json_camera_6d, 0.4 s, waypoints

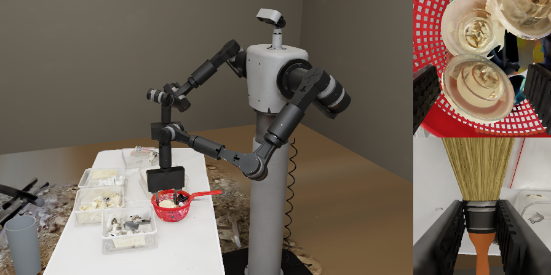R -208 52 2100, -7 83 56, -98 5 -19, 23. L -160 258 1662, -1 94 34, 95 -10 29, 64. Camera 893, 0 -94 -34
{"right": {"position": [-0.208, 0.052, 2.100], "rotation": [0.186, 0.561, -0.807, -0.980, 0.046, -0.194], "gripper": 0.023}, "left": {"position": [-0.160, 0.258, 1.662], "rotation": [-0.304, -0.329, 0.894, 0.953, -0.097, 0.288], "gripper": 0.064}}

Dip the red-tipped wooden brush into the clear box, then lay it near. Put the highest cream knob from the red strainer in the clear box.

{"right": {"position": [-0.206, 0.053, 2.102], "rotation": [0.186, 0.561, -0.807, -0.980, 0.043, -0.196], "gripper": 0.000}, "left": {"position": [-0.160, 0.265, 1.664], "rotation": [-0.298, -0.330, 0.896, 0.954, -0.093, 0.284], "gripper": 0.064}}
